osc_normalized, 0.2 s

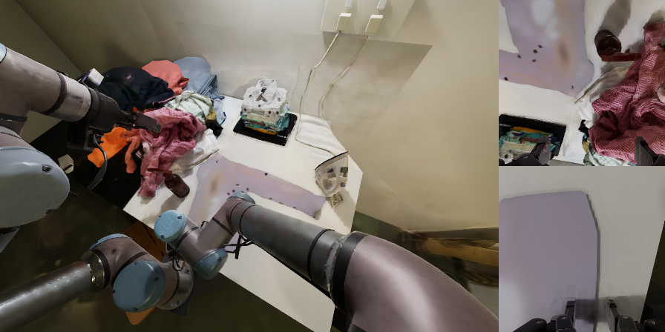R 150 261 23, 1 1 -100, -100 6 -1, 36. L 379 396 424, 49 -1 -87, 2 100 0, 88. Camera 84 1 757, 51 18 -84, 19 -98 -10

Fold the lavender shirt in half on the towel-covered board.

[0.000, -0.002, -0.012, 0.000, 0.000, 0.000, 0.16, 0.000, 0.000, 0.000, 0.000, 0.000, 0.000, -1.00]
